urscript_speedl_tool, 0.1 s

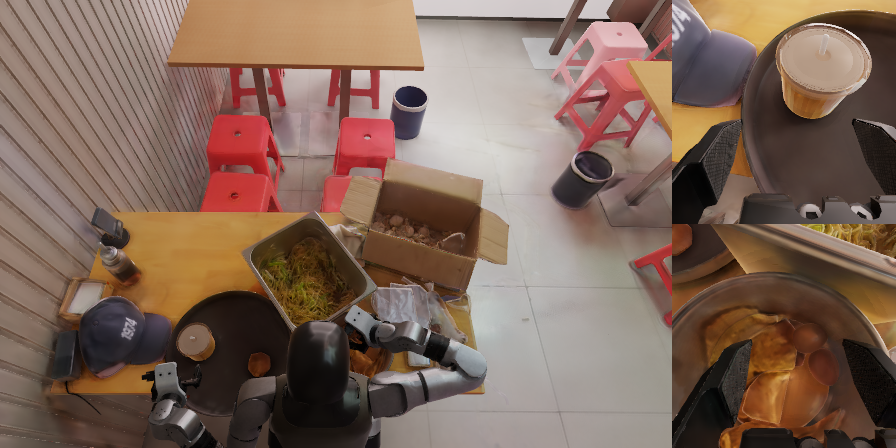R 62 1078 344, -53 78 34, 53 0 85, 65. L -383 1098 248, -13 61 78, 98 -1 17, 81. Camera 1193, 1 84 54, 100 -2 0

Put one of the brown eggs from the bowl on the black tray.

speedl(in_tool([-0.022, 0.002, 0.032, -0.15, 0.03, 0.20]), a=5) # right
rq_move(53) # right
speedl(in_tool([0.000, 0.000, 0.000, 0.00, 0.00, 0.00]), a=5) # left
rq_move(0) # left
